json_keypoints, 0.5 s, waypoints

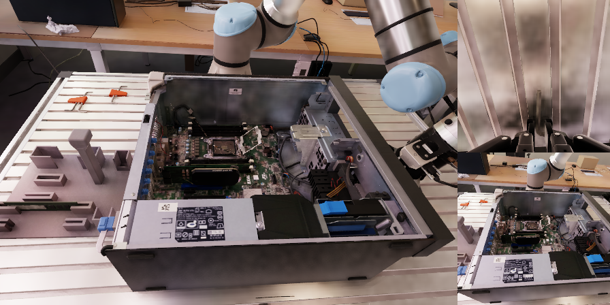R 443 299 20, -4 -43 -90, 100 -10 0, 15. Camera 767 -94 484, -68 10 -73, 7 99 7
{"arm": {"points": [447.9, 349.9, 128.7, 425.8, 300.5, 20.2, 460.9, 297.1, 20.3]}}

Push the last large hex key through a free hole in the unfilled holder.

{"arm": {"points": [447.3, 348.3, 122.9, 425.4, 298.7, 14.5, 459.8, 295.4, 14.6]}}
